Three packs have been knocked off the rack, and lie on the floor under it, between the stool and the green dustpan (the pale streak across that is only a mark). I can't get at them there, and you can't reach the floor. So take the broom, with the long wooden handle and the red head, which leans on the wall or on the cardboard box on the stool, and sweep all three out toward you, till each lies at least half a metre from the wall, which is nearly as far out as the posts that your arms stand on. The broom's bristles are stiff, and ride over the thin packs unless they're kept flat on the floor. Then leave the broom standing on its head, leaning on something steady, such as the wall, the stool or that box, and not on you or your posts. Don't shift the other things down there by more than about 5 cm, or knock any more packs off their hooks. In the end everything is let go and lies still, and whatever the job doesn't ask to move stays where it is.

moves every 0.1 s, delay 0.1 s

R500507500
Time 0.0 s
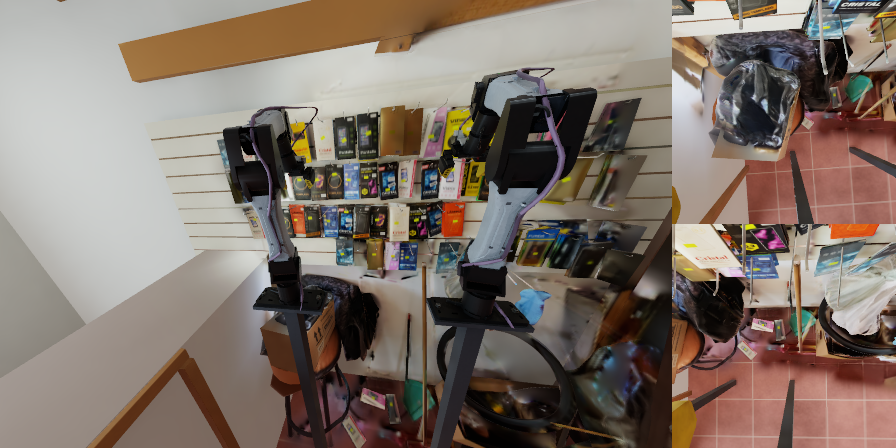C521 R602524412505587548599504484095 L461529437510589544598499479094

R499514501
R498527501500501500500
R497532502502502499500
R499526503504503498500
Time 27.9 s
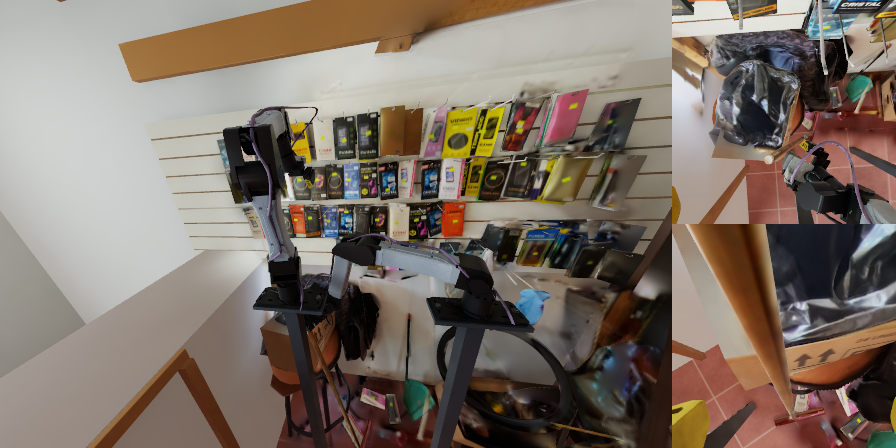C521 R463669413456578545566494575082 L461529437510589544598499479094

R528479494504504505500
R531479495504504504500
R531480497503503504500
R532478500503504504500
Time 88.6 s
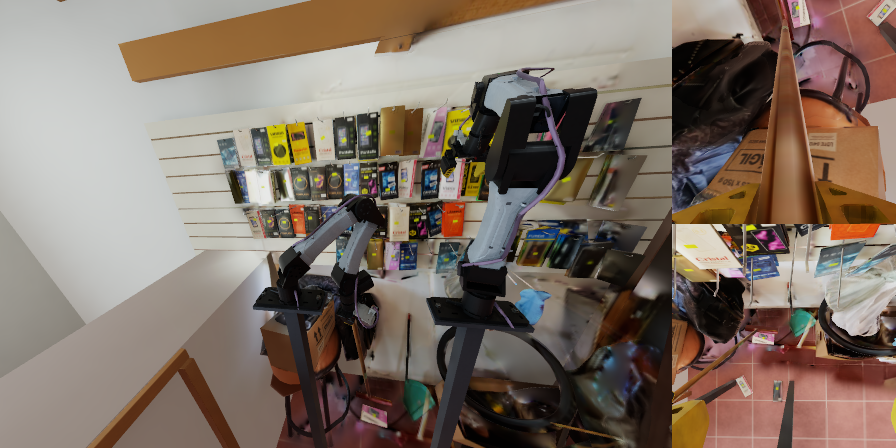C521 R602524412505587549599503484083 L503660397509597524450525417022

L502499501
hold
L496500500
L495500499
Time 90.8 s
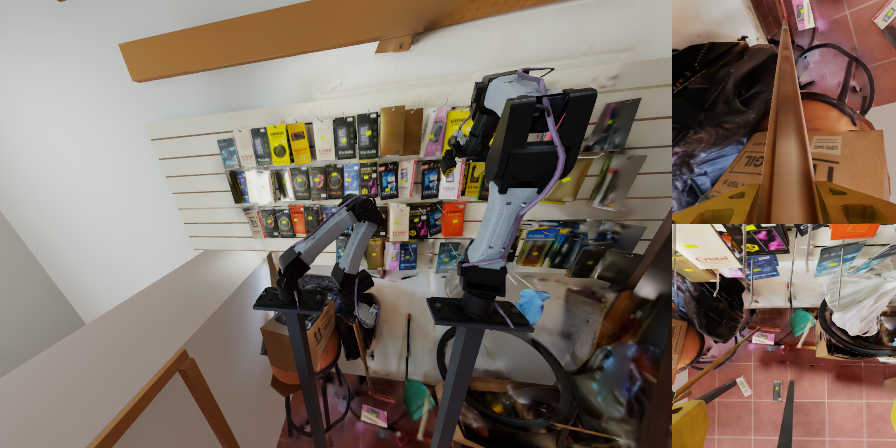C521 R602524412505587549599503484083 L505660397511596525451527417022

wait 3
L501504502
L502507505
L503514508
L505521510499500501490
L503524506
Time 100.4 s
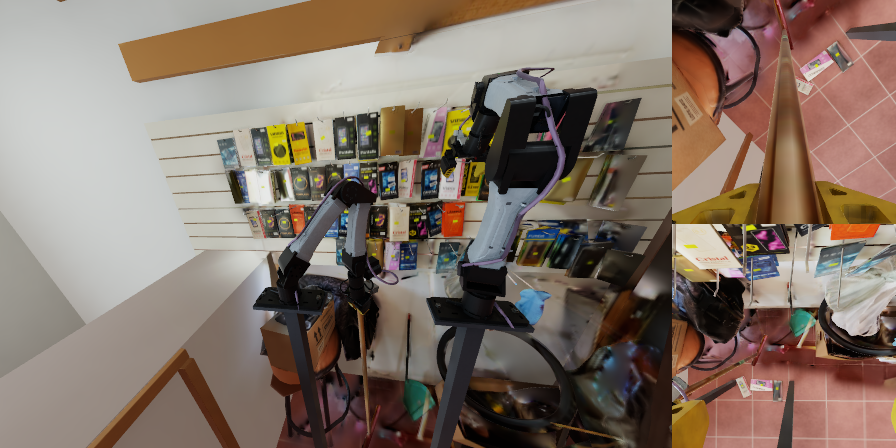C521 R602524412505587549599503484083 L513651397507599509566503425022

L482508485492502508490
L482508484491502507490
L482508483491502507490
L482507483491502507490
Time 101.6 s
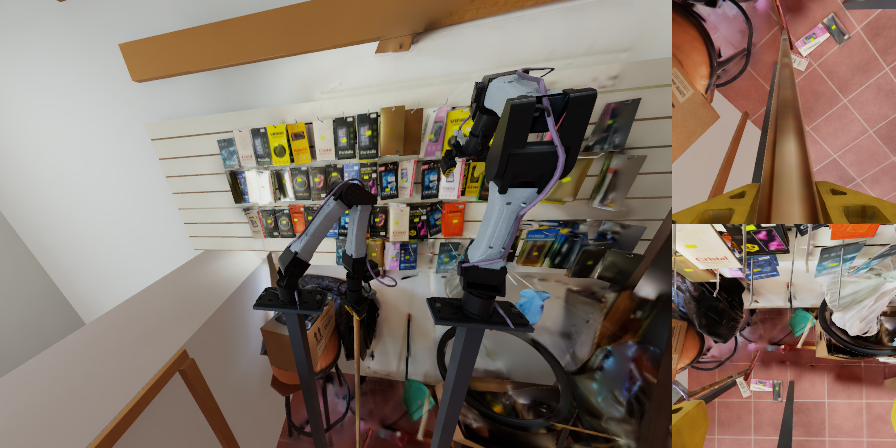C521 R602524412505587549599503484083 L508653393501600501565500424022

L501500503
L501499503
L500500502
hold
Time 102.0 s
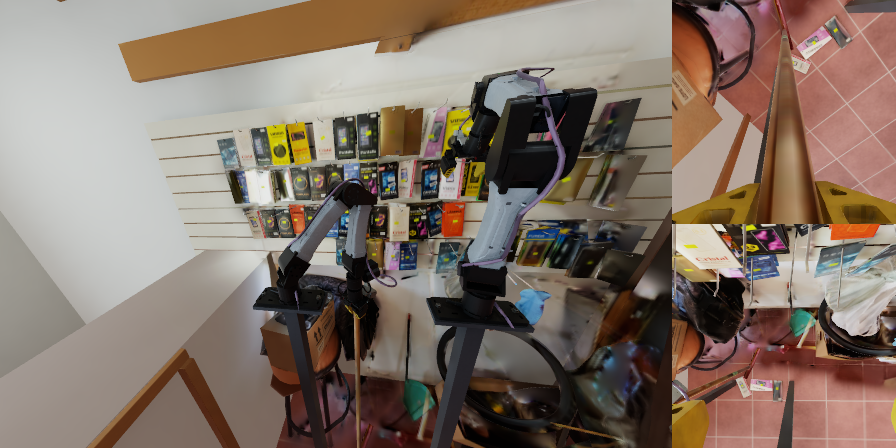C521 R602524412505587549599503484083 L509653394502600503565501424022

hold
L498500498
L498500497
L498500497
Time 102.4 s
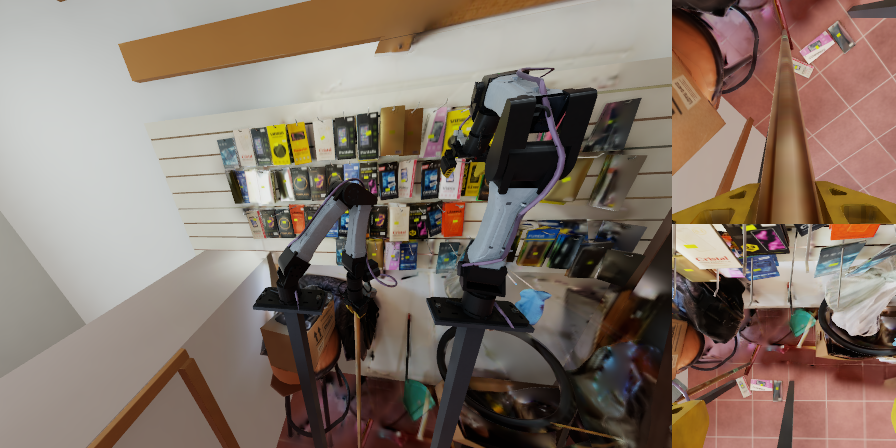C521 R602524412505587549599503484083 L509653395502600504565502424022

L498500497
L498500497
L499500498
hold
hold
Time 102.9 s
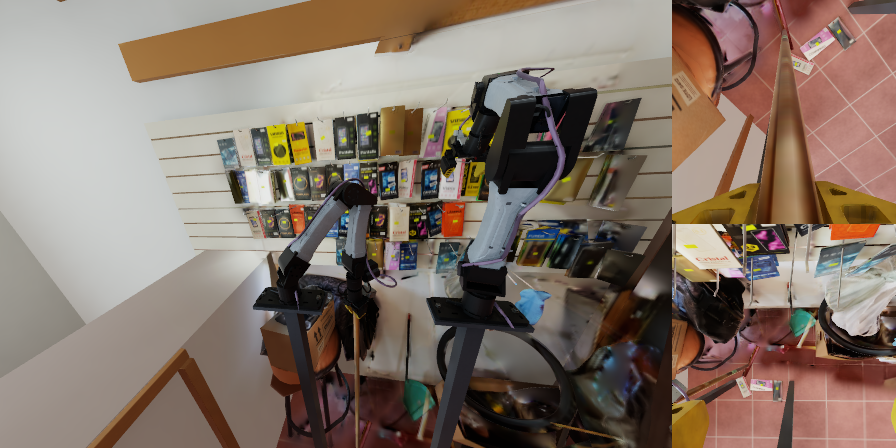C521 R602524412505587549599503484083 L508653394501600503565502424022

hold
hold
L502500501
L502500501
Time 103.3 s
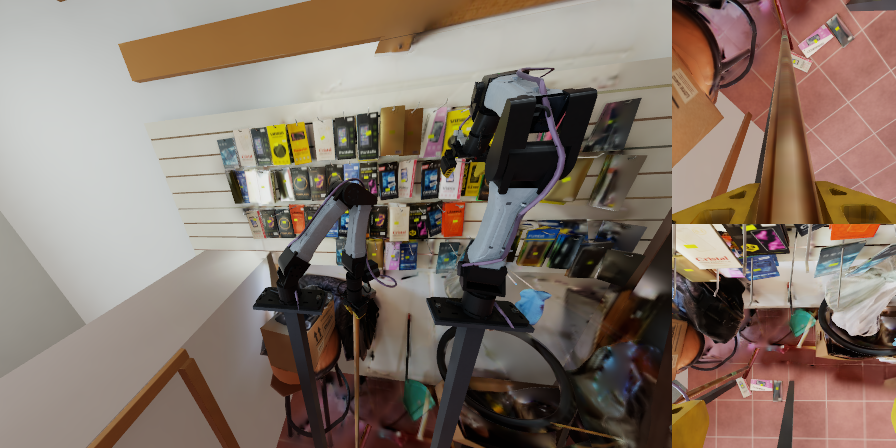C521 R602524412505587549599503484083 L508653394501600502565501424022

L502500502
L502500502
L503500503501499499490
L505500505502499499490
L507502506503497498490
L508503507503496498490
L509505508504494498490
L510507508505493498490
L510508508505492498490
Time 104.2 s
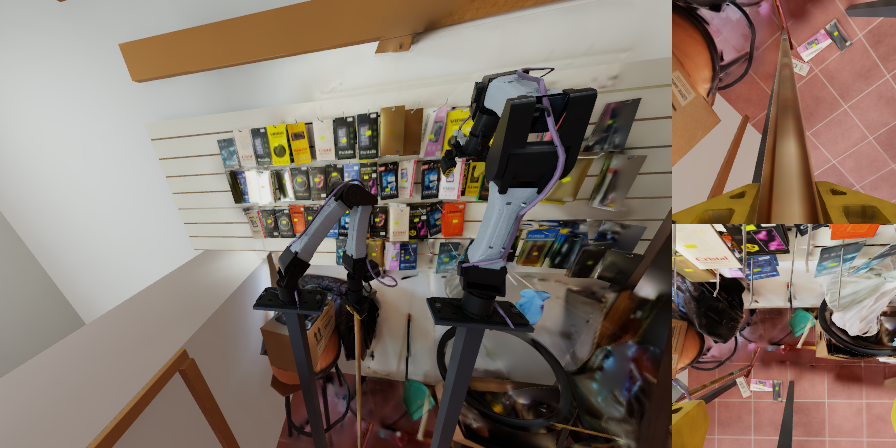C521 R602524412505587549599503484083 L509653394502600503566501425022

L510508508505492498490
L510508507505493499490
L510507506505494499490
L508507506505496499490
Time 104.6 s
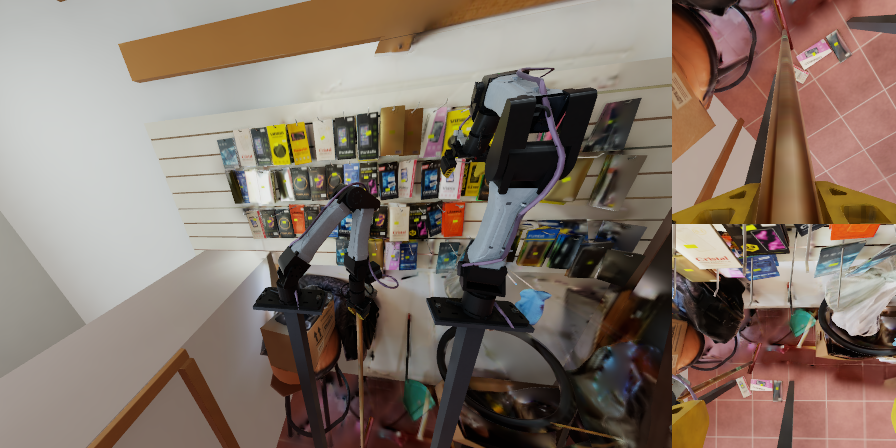C521 R602524412505587549599503484083 L512656396503600505572502431022

L506506505504497499490
L505507506504498499490
L505507506503499499490
L504508505
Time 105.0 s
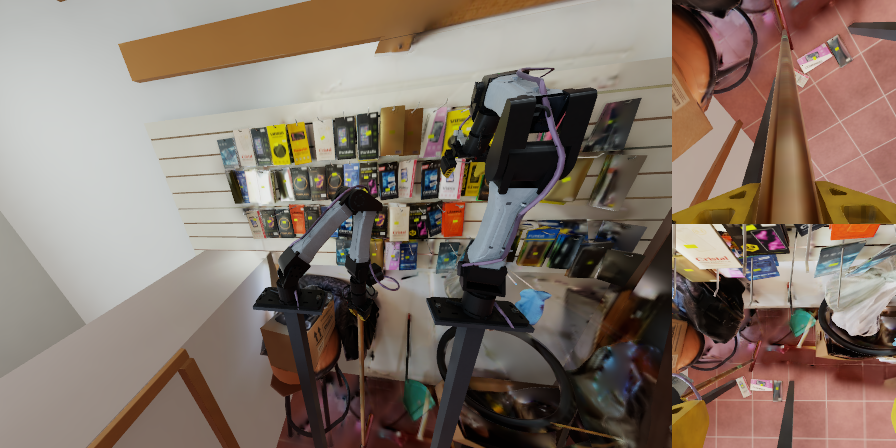C521 R602524412505587549599503484083 L513658396503600506573502432022

L504508505
L503507505502499500490
L503506505501499500490
L494508506498499499490
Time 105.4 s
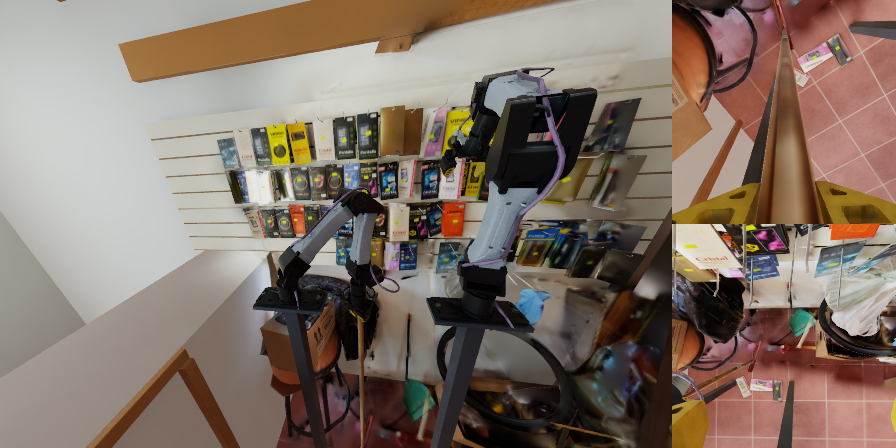C521 R602524412505587549599503484083 L513660396502600506573503432022

L485510507496500499490
L474510509495500498490
L465511510494500497490
L459512510494501496490
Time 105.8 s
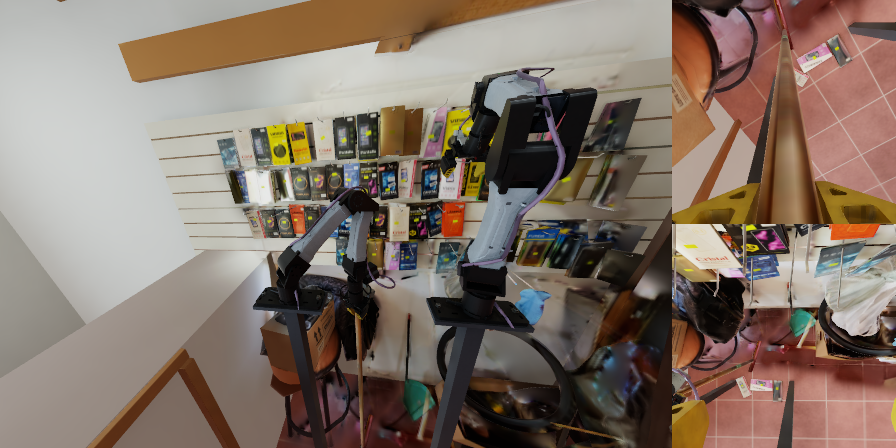C521 R602524412505587549599503484083 L509659400504600505575501433022

L458512510495502495490
L468512504496504496490
L470512503496505496490
L468511506496506496490
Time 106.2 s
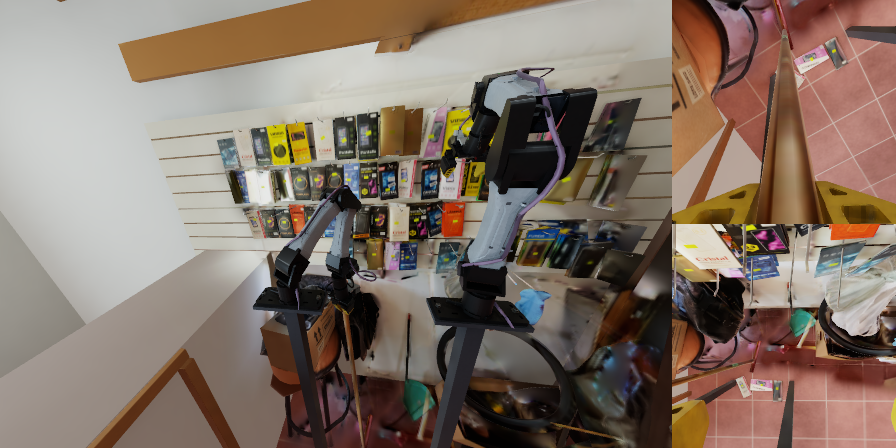C521 R602524412505587549599503484083 L497660406508600503577496436022

L469511506496506495490
L466511508496505494490
L466512507496506494490
L469511507496506494490
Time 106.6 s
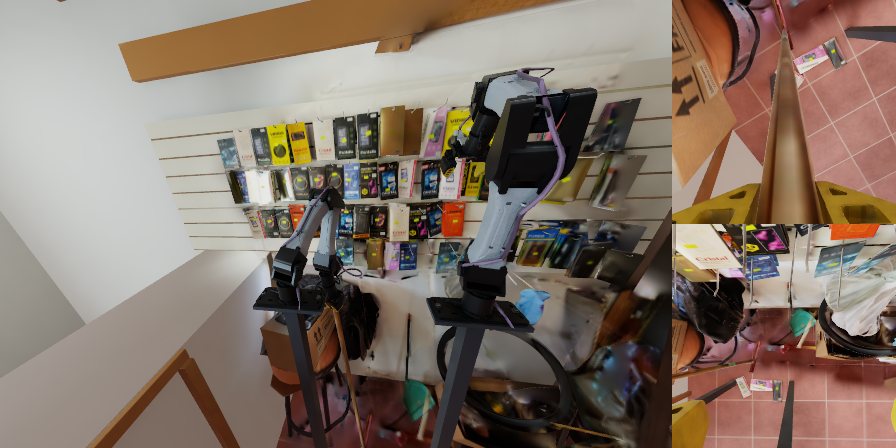C521 R602524412505587549599503484083 L485661411512599501577491437022

L469511508496507494490
L470511510497507494490
L473511509497507494490
L473511510497507494490
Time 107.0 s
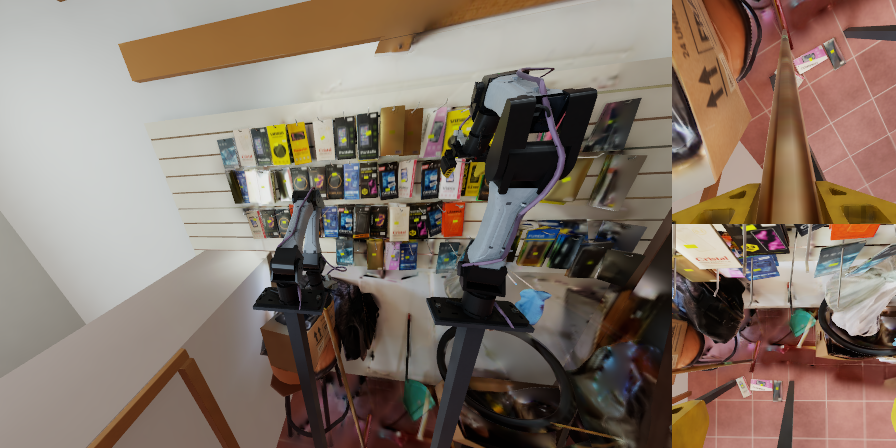C521 R602524412505587549599503484083 L473662416516599499577487438022

L474510511498507494490
L477509510498507495490
L481508506498507496490
L486507505499506496490
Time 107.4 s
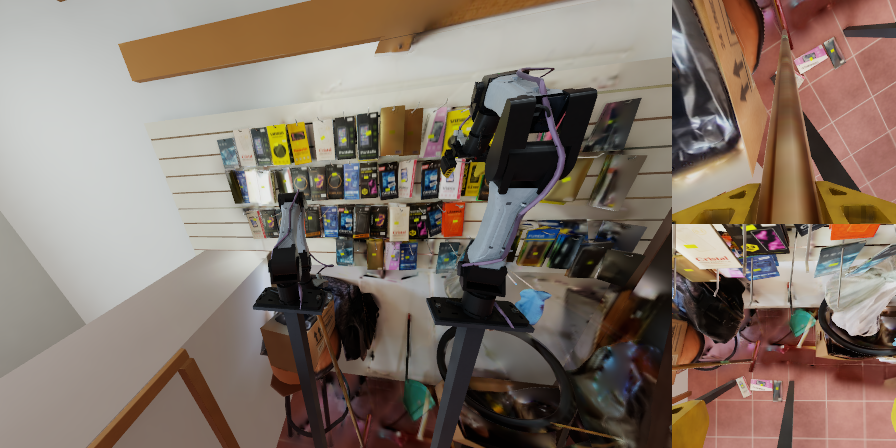C521 R602524412505587549599503484083 L463664421519598498576483437022

L489507504499504497490
L492506502499503497490
L493506501499502497490
L497505499499502497490
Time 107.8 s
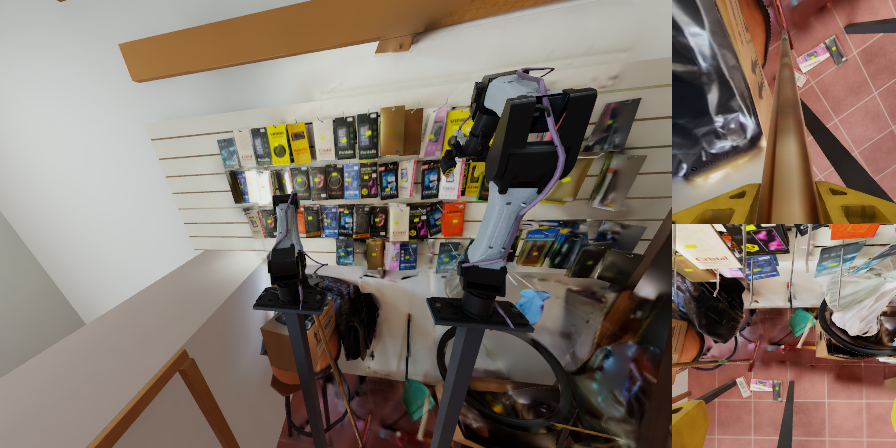C521 R602524412505587549599503484083 L458665424521598497573482434022

L497504500
L497504500
L496504501
L495504501
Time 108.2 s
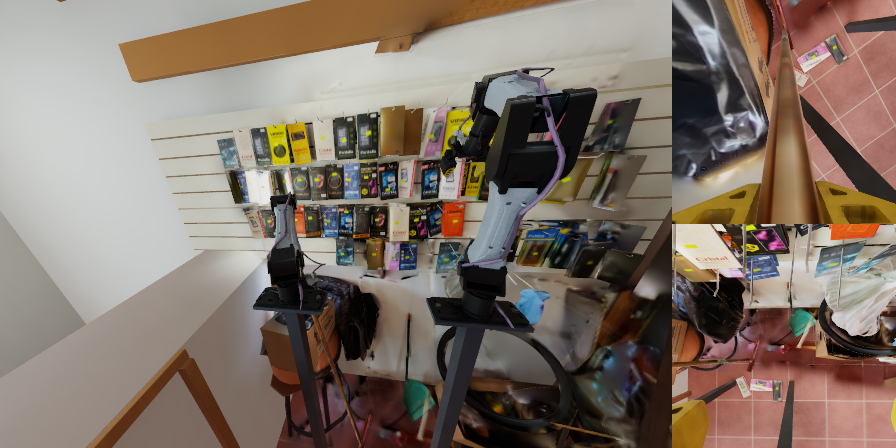C521 R602524412505587549599503484083 L456665425521598496572482433022

L497503500
L500503499
L501502498
L501502498
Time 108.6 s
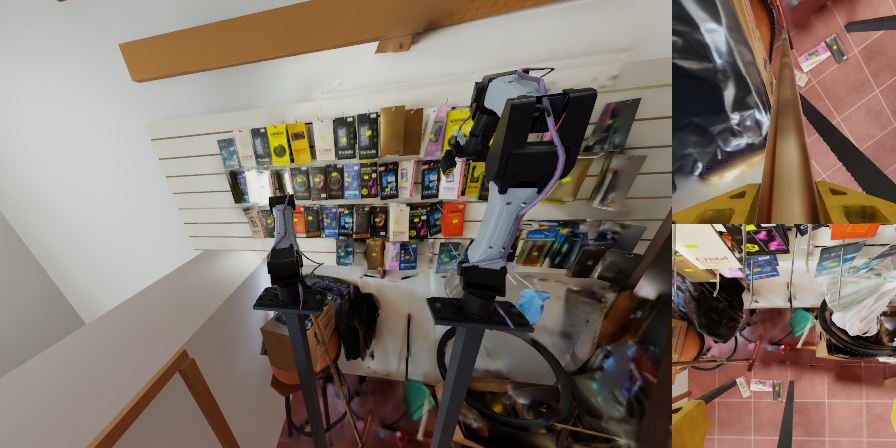C521 R602524412505587549599503484083 L455666426521598496572482433022

L502502498
L502502498
L502502498
L502502498
L502502498
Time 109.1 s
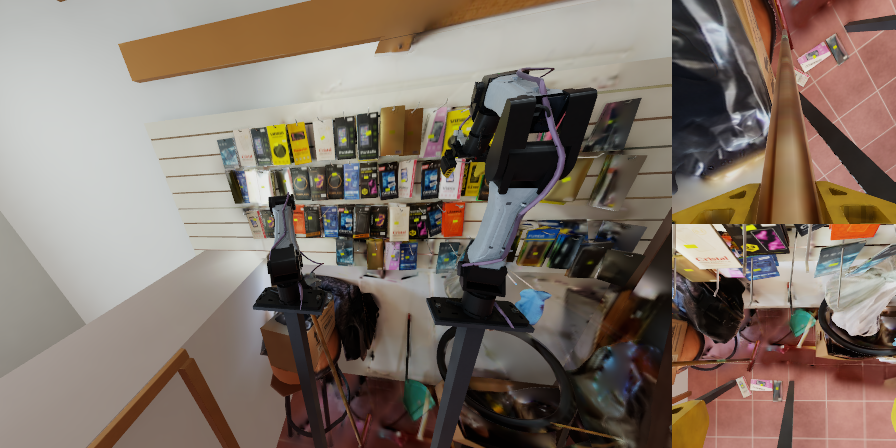C521 R602524412505587549599503484083 L454666426522598496572482433022

L503502497
L503502497
L503502497
L503502497
L503501497500500499540
L503501498500500499540
L503501498500500500540
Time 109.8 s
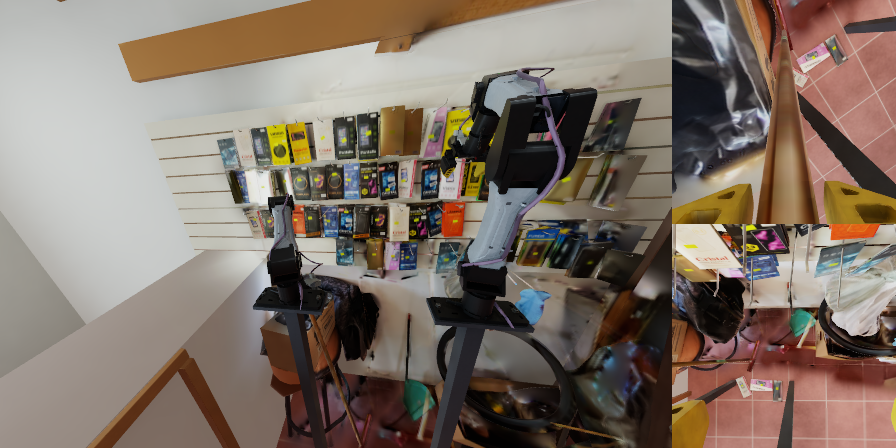C521 R602524412505587549599503484083 L454666426522597496572481434045

L501498501500500501516
L500497502501500501510
L500497501
L499497502
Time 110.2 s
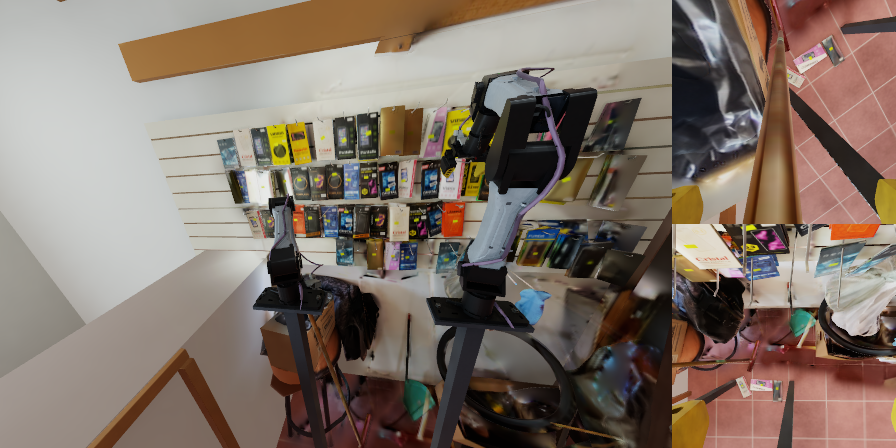C521 R602524412505587549599503484083 L455667425523597496572480434074

L499497504
L499497505
L497489505
L494480505
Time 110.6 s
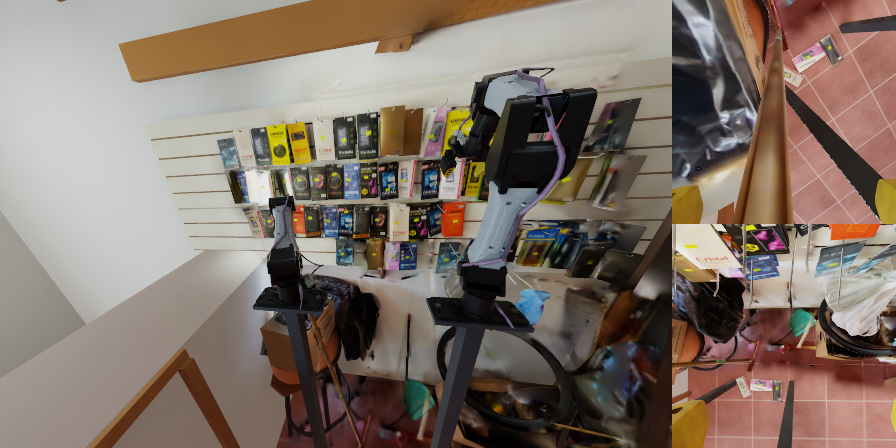C521 R602524412505587549599503484083 L455667424523597495572480434074

L490464505
L487454502
L487452499
L488456494497501500500
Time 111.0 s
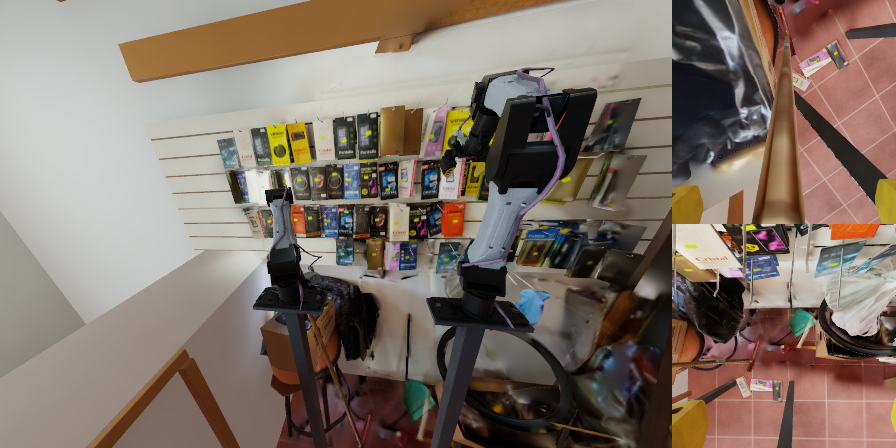C521 R602524412505587549599503484083 L453655428522598500573483434074

L496462486495501500500
L503466479494502499500
L509469477494502499500
L513471478495501500500
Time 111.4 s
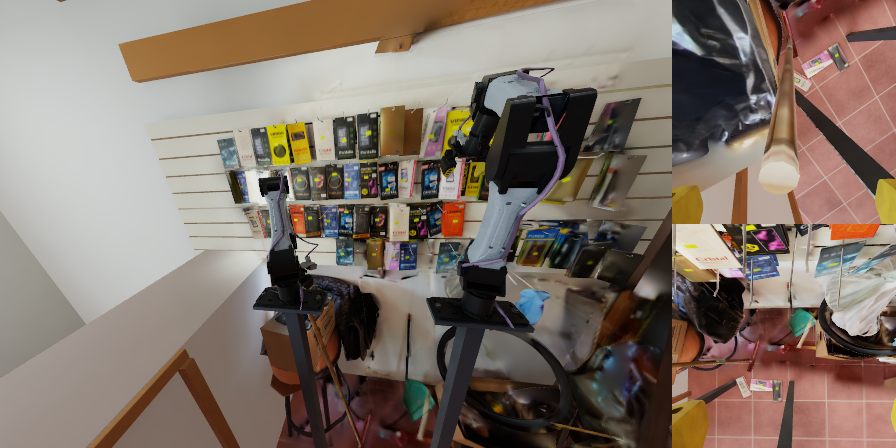C521 R602524412505587549599503484083 L452642428522598500573484434074

L514478481495501500500
L513483484496500500500
L506492488496499500500
L502496491496499500500
